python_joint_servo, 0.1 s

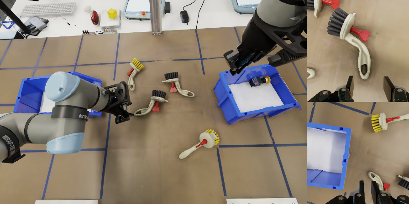R joints 90 -91 93 -93 -90 163, 488 -236 313, 0 0 -100, -30 95 0, 14. L joints -93 -96 -127 -37 70 76, 460 117 104, 15 -37 -92, -98 -18 -9, 48. Camera 227 -10 687, 41 4 -91, -2 -100 -6
right.servo_j([1.569, -1.583, 1.631, -1.631, -1.564, 2.836])
right.gripper.move(0.014)
left.servo_j([-1.630, -1.676, -2.217, -0.637, 1.220, 1.321])
left.gripper.move(0.048)

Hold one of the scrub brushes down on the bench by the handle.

right.servo_j([1.569, -1.585, 1.632, -1.633, -1.564, 2.834])
left.servo_j([-1.643, -1.688, -2.223, -0.608, 1.239, 1.298])
